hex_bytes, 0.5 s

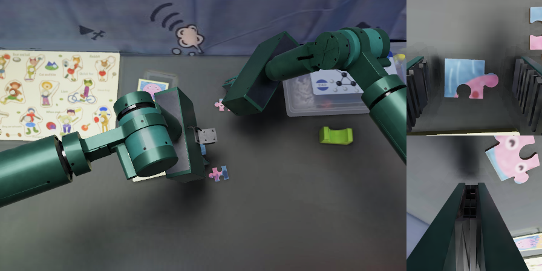R 58 674 313, -39 89 24, -53 0 -85, 2. L -8 687 175, 27 96 6, 17 1 -99, 54. Camera 714, 0 96 28, 100 0 0

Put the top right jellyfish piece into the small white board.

800800800800800800FA37C57F48817887D7871589
